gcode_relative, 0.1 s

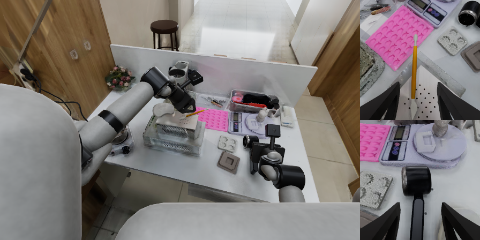R 468 -252 98, 81 -12 -58, -15 -99 0, 48. L 588 20 205, 27 -55 -79, -89 -45 1, 44. Base. Camera 62 58 679, 69 1 -72, 0 -100 -1

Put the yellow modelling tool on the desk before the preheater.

T1 G91 G1 X0.0 Y0.0 Z0.0 A0.0 B0.0 C0.0 S47.6
T2 G91 G1 X0.0 Y0.0 Z0.0 A0.0 B0.0 C0.0 S44.2
M100 (base) 2.7 -0.4 0.1
